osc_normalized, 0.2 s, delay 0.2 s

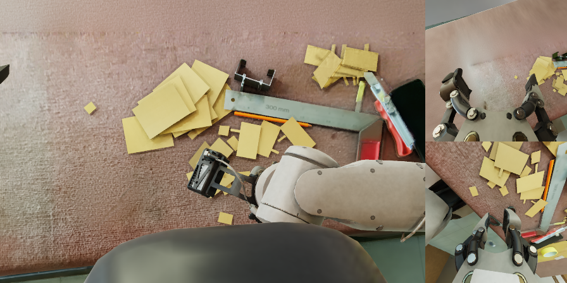R 274 -80 78, 12 11 -99, 90 -43 6, 28. L 459 344 262, 81 -21 -55, -27 -96 -2, 121. Camera 184 3 928, 21 -1 -98, -3 -100 0

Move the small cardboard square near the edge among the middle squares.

[-0.062, 0.081, -0.050, -0.046, 0.055, 0.058, 0.54, 0.000, 0.000, 0.000, 0.000, 0.000, 0.000, -1.00]
